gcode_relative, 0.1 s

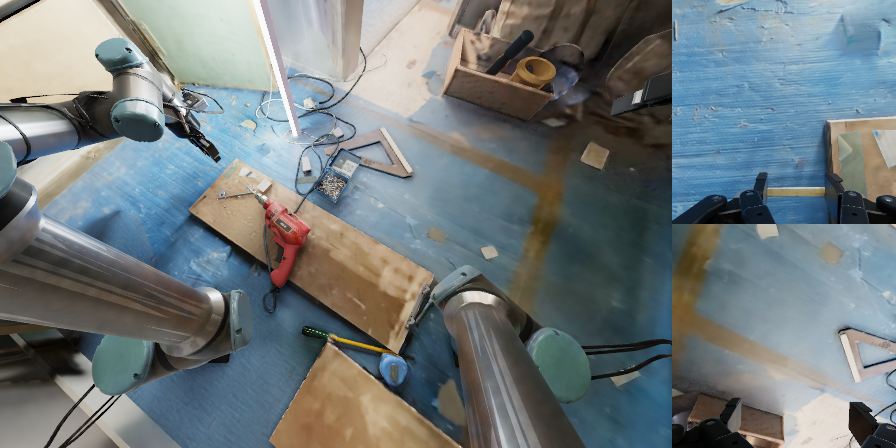R 375 -446 413, 46 3 -89, 3 100 5, 87. L 557 438 69, 1 0 -100, -58 -82 0, 51. Camera 112 1 646, 33 1 -95, 1 -100 -1

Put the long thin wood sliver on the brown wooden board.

T2 G91 G1 X-9.8 Y-4.8 Z-6.2 A0.0 B0.0 C3.4 S40.4
